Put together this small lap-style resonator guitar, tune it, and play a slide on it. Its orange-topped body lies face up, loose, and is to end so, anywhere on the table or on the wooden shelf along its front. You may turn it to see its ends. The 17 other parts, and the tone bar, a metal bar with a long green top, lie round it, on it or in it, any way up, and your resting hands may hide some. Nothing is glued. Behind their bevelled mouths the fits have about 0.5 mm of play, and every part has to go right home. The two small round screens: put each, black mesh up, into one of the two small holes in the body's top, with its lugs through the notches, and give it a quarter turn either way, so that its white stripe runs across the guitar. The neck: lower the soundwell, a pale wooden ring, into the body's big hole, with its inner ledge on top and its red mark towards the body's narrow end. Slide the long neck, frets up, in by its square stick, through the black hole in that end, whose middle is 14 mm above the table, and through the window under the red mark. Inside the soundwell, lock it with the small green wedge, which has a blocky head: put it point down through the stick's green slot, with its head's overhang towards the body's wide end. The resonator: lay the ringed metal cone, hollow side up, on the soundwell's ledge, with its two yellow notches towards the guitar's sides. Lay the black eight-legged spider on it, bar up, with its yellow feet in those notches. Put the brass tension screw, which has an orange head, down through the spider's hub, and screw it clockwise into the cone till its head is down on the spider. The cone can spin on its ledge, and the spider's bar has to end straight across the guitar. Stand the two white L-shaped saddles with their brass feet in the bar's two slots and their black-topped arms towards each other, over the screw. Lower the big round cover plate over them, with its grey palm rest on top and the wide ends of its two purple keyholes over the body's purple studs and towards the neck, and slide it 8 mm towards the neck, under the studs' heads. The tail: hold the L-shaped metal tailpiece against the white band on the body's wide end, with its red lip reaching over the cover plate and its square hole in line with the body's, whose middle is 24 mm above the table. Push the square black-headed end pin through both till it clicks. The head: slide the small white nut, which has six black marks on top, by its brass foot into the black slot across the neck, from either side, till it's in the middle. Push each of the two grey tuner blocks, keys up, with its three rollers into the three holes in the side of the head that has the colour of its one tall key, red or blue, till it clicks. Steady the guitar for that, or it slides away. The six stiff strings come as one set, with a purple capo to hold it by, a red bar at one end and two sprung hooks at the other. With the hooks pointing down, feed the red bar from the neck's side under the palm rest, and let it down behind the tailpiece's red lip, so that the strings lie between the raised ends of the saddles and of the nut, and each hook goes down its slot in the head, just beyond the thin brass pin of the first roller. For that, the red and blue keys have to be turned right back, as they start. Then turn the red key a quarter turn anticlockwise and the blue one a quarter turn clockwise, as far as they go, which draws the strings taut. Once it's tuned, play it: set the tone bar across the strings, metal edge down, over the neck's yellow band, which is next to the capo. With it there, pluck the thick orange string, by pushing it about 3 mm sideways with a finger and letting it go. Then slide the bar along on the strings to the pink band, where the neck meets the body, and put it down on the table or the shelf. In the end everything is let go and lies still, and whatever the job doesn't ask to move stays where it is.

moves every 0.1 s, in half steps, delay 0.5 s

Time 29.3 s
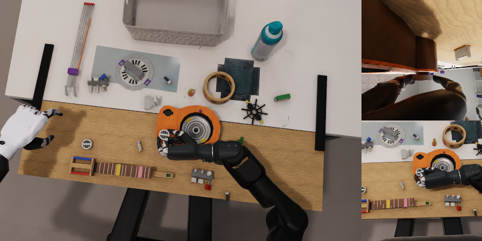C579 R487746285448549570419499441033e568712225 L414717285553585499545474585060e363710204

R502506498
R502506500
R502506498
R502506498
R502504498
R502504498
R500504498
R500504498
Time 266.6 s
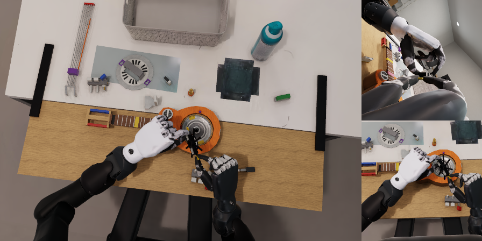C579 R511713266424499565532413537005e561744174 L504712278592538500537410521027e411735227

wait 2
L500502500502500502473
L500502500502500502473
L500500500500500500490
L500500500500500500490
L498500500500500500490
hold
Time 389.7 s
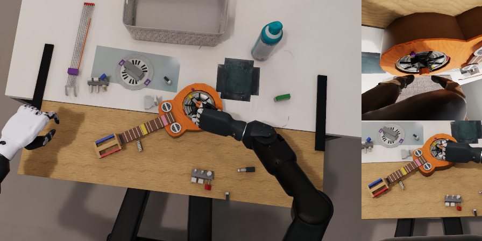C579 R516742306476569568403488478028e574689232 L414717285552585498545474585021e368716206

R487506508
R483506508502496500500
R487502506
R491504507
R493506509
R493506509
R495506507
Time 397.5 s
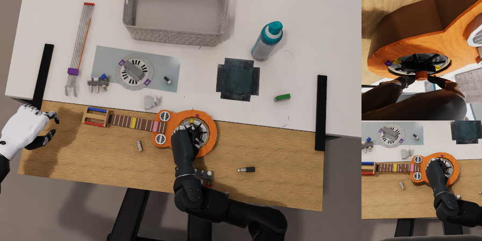C579 R510745288551568553435490576018e556725220 L414717285552585498545474585021e368716206

Re489506493
hold
hold
hold
R498498500500500500523
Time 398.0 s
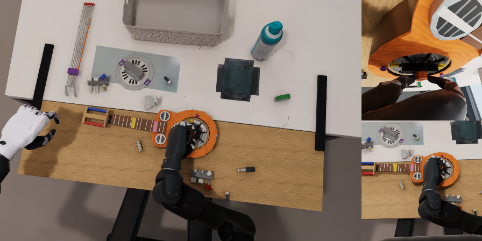C579 R510745288563569536460489591018e539733216 L414717285552585498545474585021e368716206

R498498500500500500523
R498498498502490500517e499518476
R506496499504482499505e513524464
R513500494502482502500
R518498496504482501500
R524494501504476499500
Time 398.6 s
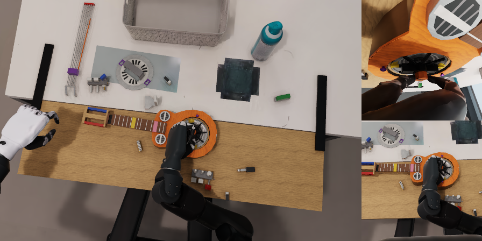C579 R509745287562570536460489591023e538734215 L414717285552585498545474585021e368716206

R525492503501470496500
R529490506503468494500e580482494
R527490509505468495500
R529492508505468495500
R531494508503470494500
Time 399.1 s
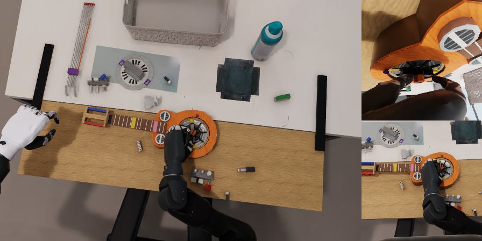C579 R505745286551571548444486581030e542737210 L414717285552585498545474585021e368716206

R534496510503470492500e588446511
R534494512505470493500e587438515
R534490514507468491500
R534490516505468491500
R532492516505470493500
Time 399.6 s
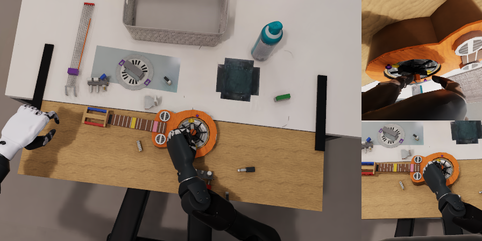C579 R505745286532571562420485559030e558733208 L414717285552585498545474585021e368716206

R533494518505470493500
R533498518505470493500e546438516
R533500520505470493500e541436521
R533498522505486491500
R533496524505502491500
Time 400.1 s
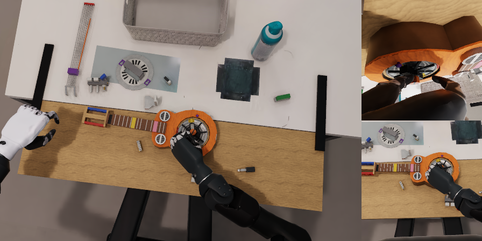C579 R505745284510571570406485529031e574723210 L414717285552585498545474585021e368716206

R527496521503506494500
R524498517503506494500
R526498517503506496500
R524498517503506496500
R522500515503506496500
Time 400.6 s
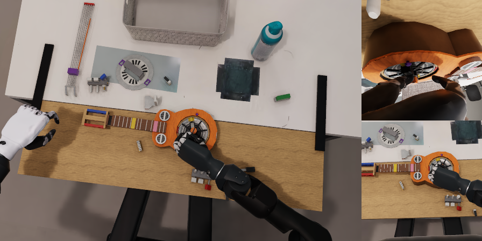C579 R505745284491570571401484503031e582713212 L414717285552585498545474585021e368716206

R516500512501506496500
R509498507
R506498503
hold
hold
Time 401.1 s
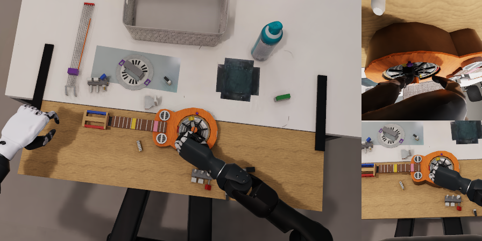C579 R507745285493570571401486504031e582712212 L414717285552585498545474585021e368716206

hold
R500494500
R498490500
R493488495499496496500
R487486490499492494500
R487486494499492492500e505464524
R488490498499492490500e504458530
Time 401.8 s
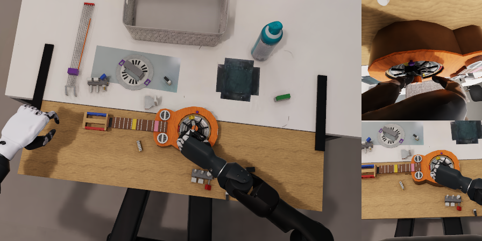C579 R508745286496569572401487506031e582712213 L414717285552585498545474585021e368716206

R486490504501492490500
R485492508501492492500
R482498502499494496500
R480504499500494500500
R479508497500494502500e492486517
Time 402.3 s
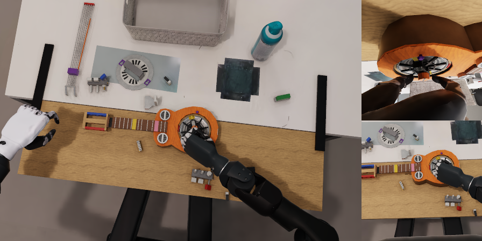C579 R511744287502570571401494508031e584708214 L414717285552585498545474585021e368716206

R477510493498492502500e492486517
R477508491498492500500
R475498491501492504500
R477498491499494504500
R476498489499494504500
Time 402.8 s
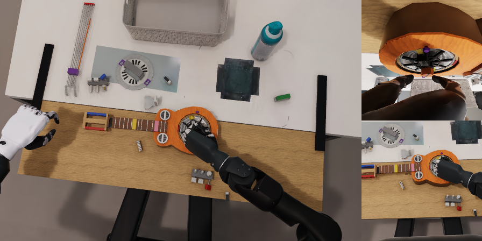C579 R513744290506569572400500509031e583704218 L414717285552585498545474585021e368716206

R476498489499492504500
R476498489501492504500
R483498492500494502500
R489500493
R494500497
hold
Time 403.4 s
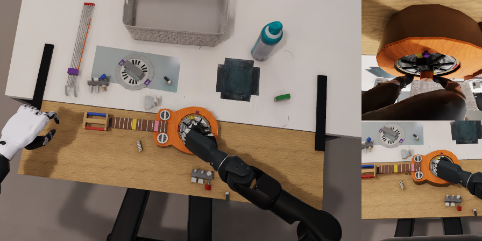C579 R512745291506570571400501508031e583702220 L414717285552585498545474585021e368716206

hold
hold
hold
R500500500500500500467
R500500500500500500467
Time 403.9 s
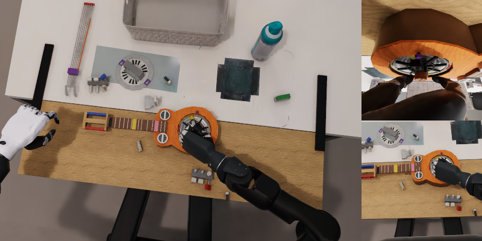C579 R510745290504570571400500505031e582702220 L414717285552585498545474585021e368716206

R500500500500514500486
R500498500500528502486
R496498499500532502486
R496498499501532504490
R496498499499532504490
R496498499499534504490
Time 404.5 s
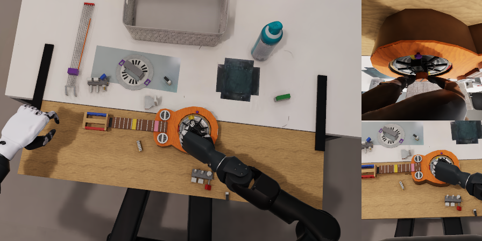C579 R510745290505570571400500507019e582703220 L414717285552585498545474585021e368716206

R496500499500532502490
R496500499500532502490
R494498499500520502490
R494498499500508502490
R496498499
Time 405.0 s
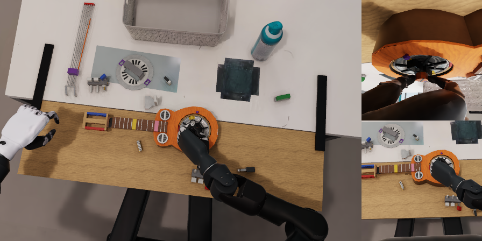C579 R510745290524570567406500533019e577708221 L414717285552585498545474585021e368716206

hold
hold
R500500500500512502490
R502500502500524500490
R500502500498530500490
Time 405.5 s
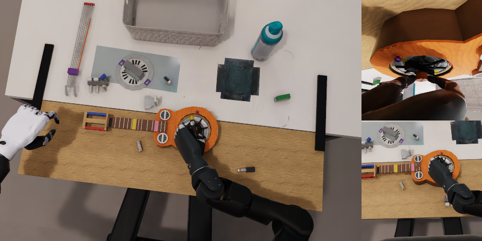C579 R510745290535570562413500549019e571713222 L414717285552585498545474585021e368716206

R498502500498532502490
R498500500500532502490
R496498501500530500490
R496498501500518500490
R496500503500506502490e485512496
Re497510494
hold
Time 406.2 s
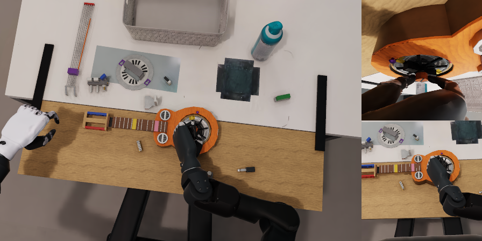C579 R511745290547570553425500566019e563717224 L414717285552585498545474585021e368716206

hold
hold
R502498500500500500520
R500498500500500500520
R500492498500490500516
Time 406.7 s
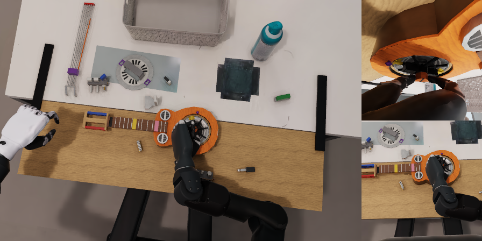C579 R511746290552571548433500574018e558720224 L414717285552585498545474585021e368716206

R501486496502482500505
R503484494502470500500e548488484
R503484494502464498500e556482483
R507488491500464500500
R511490492500466498500
R520492495499468496500
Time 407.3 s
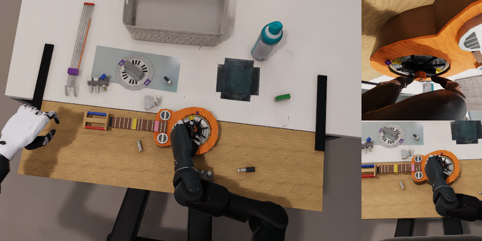C579 R509744290549571550430499571028e559720223 L414717285552585498545474585021e368716206

R522492497499468496500
R522492495499466496500
R522492495501466494500
R524492497501466494500
R522492499499466496500e542436500
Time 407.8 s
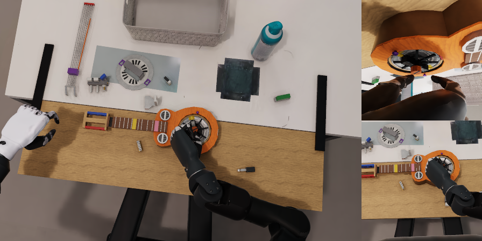C579 R507741288530571564411497545028e571715220 L414717285552585498545474585021e368716206

R525496503499468496500e535436504
R525496509503468494500
R524498511503468496500
R521502509501468496500
R519504510499468496500e502458516
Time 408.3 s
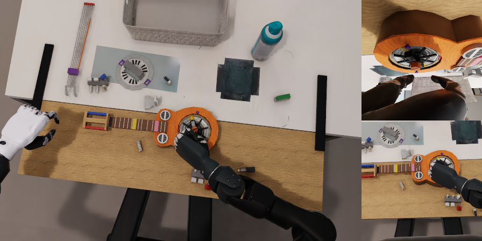C579 R507739285507570571401497512028e582705218 L414717285552585498545474585021e368716206

R513502508499466496500e495458523
R512498513503466496500
R512494517504466497500
R512498515502466498500
R508500513502466498500
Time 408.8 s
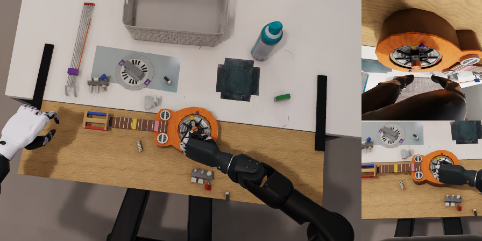C579 R509739284484570570402498480029e586695220 L414717285552585498545474585021e368716206

R504500512502480500500
R500498512
R499500504e497490506
Re499490504
hold
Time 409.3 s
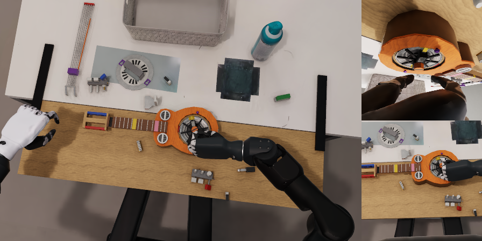C579 R512739285463570561414499449029e584689225 L414717285552585498545474585021e368716206

R503496504
hold
hold
hold
hold
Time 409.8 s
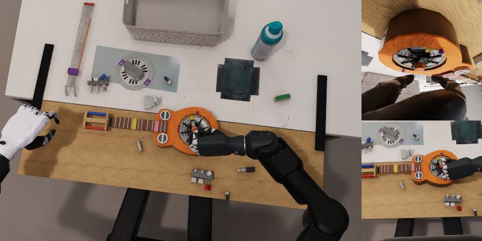C579 R512740286460570559417500444029e581688228 L414717285552585498545474585021e368716206

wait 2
R497510506500508500500
R495516511500512500500
R493518507500512500500
R492516503500508502500
R492514501
R492514503
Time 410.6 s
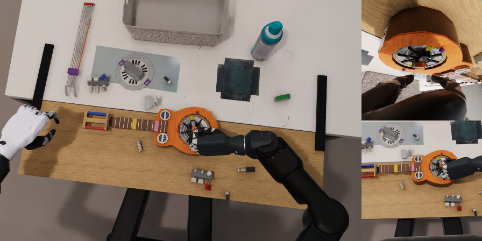C579 R512739287461570560416501445029e581688228 L414717285552585498545474585021e368716206

R493512505
R493510505
R494510503
R496506501
R496504499e497494504
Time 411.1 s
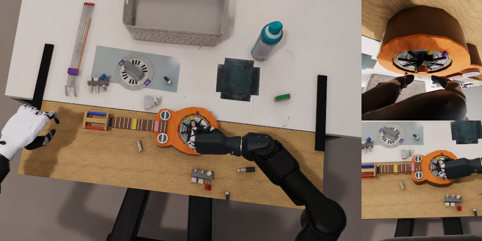C579 R511743289466569563413501451029e580690227 L414717285552585498545474585021e368716206

R497502496
R497502496
hold
hold
R500502500500500500469
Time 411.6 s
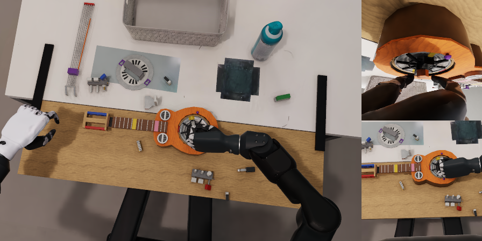C579 R511745290466569564412500452029e579692228 L414717285552585498545474585021e368716206

R502502502500502500469
R504500501500514500487
R506498501500528500487
R506496499500534500487
R504496497500532502490
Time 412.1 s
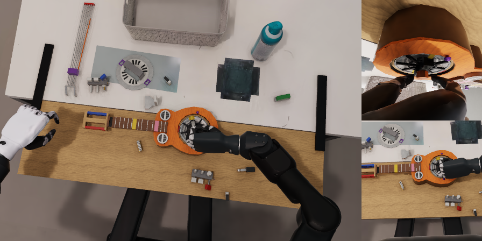C579 R510745290466569564412501452023e579691228 L414717285552585498545474585021e368716206

R501498496500530502490
R499498496501532504490
R498496498501520504490
R498496498501506504490
hold
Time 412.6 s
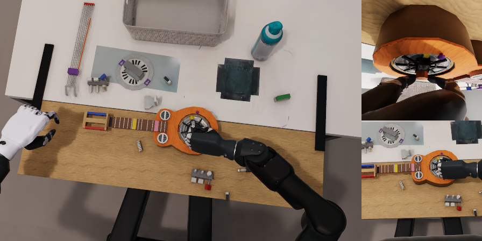C579 R510745290478569569405501468018e581692226 L414717285552585498545474585021e368716206

hold
hold
hold
R498498500500514500490
R498500500500526500490
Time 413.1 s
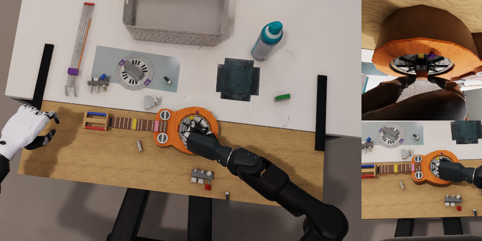C579 R510745290489569572401500484018e583694224 L414717285552585498545474585021e368716206

R496500497500530502490
R497500496498530502490
R497502496498530502490
R497502496500530500490
R498500498500518500490
R496502497
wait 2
